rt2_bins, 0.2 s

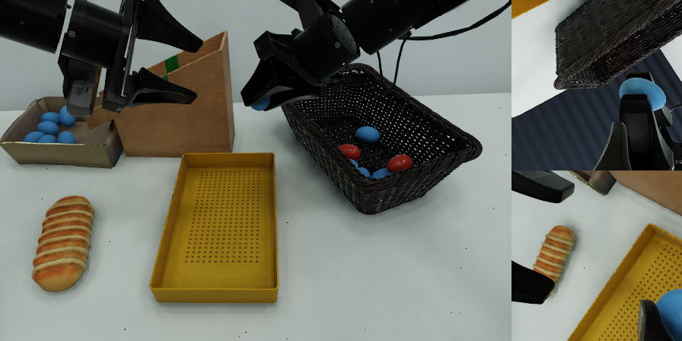R 435 16 179, 16 72 -68, 54 -64 -55, 26. L 427 100 219, 24 -83 -51, 87 -4 49, 63. Camera 29 13 416, 75 2 -66, 1 -100 -2

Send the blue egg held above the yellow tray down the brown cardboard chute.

0 124 141 134 140 133 114 217 126 124 126 122 131 131 92
